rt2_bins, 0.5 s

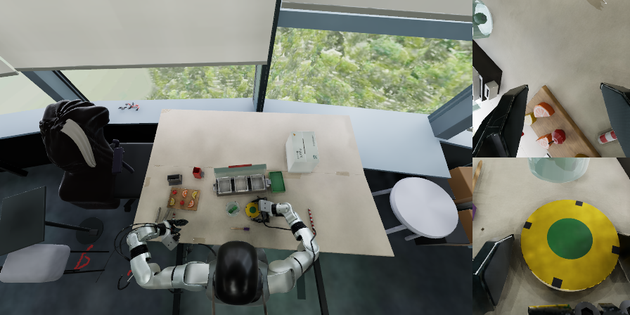R 265 -69 10, 1 86 -52, 100 -2 -2, 81. L 176 256 70, 24 -58 -78, -46 64 -62, 58. Camera 62 0 1050, 43 2 -90, 3 -100 -1

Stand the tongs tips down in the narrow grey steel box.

0 127 118 154 127 127 127 0 123 155 127 171 109 91 76
